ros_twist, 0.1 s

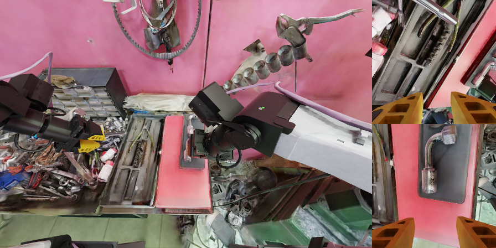R 256 -38 168, 25 29 -92, 4 -96 -29, 39. L 282 272 174, 21 -48 -85, 51 -69 51, 25. Camera 57 1 557, 61 1 -79, 1 -100 -1

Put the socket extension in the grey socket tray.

right_twist: {linear: {x: -0.016, y: -0.015, z: 0.025}, angular: {x: 0.01, y: -0.07, z: 0.01}}
right_gripper: {position: 0.040}
left_twist: {linear: {x: -0.101, y: 0.150, z: -0.041}, angular: {x: 0.64, y: 0.38, z: 0.95}}
left_gripper: {position: 0.025}
